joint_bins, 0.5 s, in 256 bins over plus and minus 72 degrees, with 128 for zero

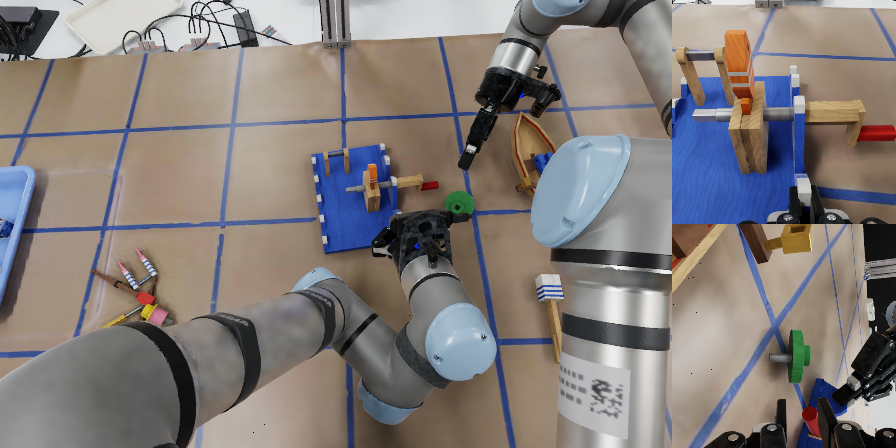R joints 82 -21 30 -38 -71 102, 637 -237 54, -77 44 -46, -38 26 89, 25. L joints -136 -135 -105 8 129 -38, 521 -104 46, 78 9 -61, 12 -99 0, 10. Camera 226 -16 698, 41 4 -91, -2 -100 -5

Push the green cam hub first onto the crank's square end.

131 118 150 112 126 135 75 128 128 128 128 128 128 0
